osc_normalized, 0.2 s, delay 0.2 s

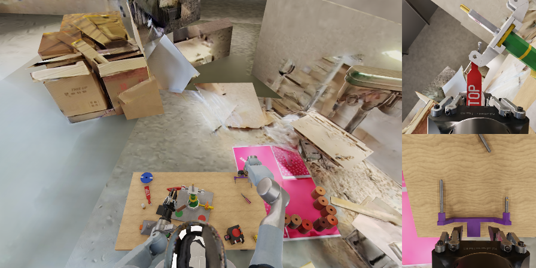R 712 -344 382, 34 1 -94, 0 100 1, 48. L 514 128 541, 98 -21 0, -12 -55 -83, 27. Camera -59 1 1676, 68 -3 -74, -1 -100 2

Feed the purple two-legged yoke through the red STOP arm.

[0.008, 0.004, -0.014, 0.000, 0.000, 0.000, 0.08, 0.000, 0.000, 0.000, 0.000, 0.000, 0.000, 0.82]
